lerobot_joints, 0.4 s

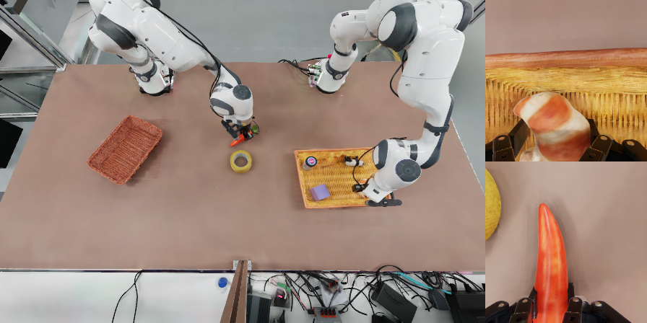R joints 38 41 19 -105 -23 144 126, 346 16 13, 1 1 -100, -80 -60 -1, 31. L joints 0 40 2 -102 14 142 -9, 649 599 22, 1 19 -98, 1 -98 -19, 67. Camera 827 27 938, -34 -2 -94, 0 100 -2
{"right_j1.pos": 37.9, "right_j2.pos": 40.8, "right_j3.pos": 19.0, "right_j4.pos": -104.8, "right_j5.pos": -23.1, "right_j6.pos": 143.5, "right_j7.pos": 126.2, "right_grip.pos": 36, "left_j1.pos": 0.0, "left_j2.pos": 39.5, "left_j3.pos": 2.4, "left_j4.pos": -102.0, "left_j5.pos": 14.2, "left_j6.pos": 142.4, "left_j7.pos": -9.5, "left_grip.pos": 79}

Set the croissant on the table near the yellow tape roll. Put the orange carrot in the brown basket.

{"right_j1.pos": 36.8, "right_j2.pos": 37.8, "right_j3.pos": 20.2, "right_j4.pos": -106.0, "right_j5.pos": -21.9, "right_j6.pos": 141.5, "right_j7.pos": 125.4, "right_grip.pos": 0, "left_j1.pos": -0.1, "left_j2.pos": 36.6, "left_j3.pos": 2.4, "left_j4.pos": -102.3, "left_j5.pos": 14.1, "left_j6.pos": 139.3, "left_j7.pos": -9.1, "left_grip.pos": 32}
